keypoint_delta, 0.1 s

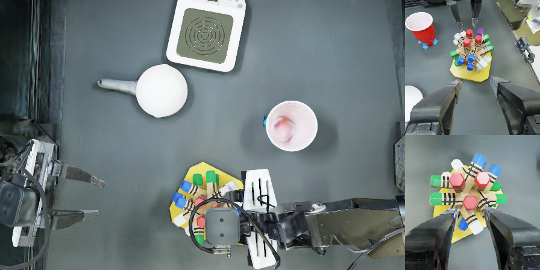R 4 698 -90, -58 81 -3, -6 -1 100, 32. L -205 605 -59, 83 53 -16, -19 0 -98, 35. Camera 863, -5 100 7, 100 6 0

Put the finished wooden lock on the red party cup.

R492509499499500496499501505 L500500500499500496501500504
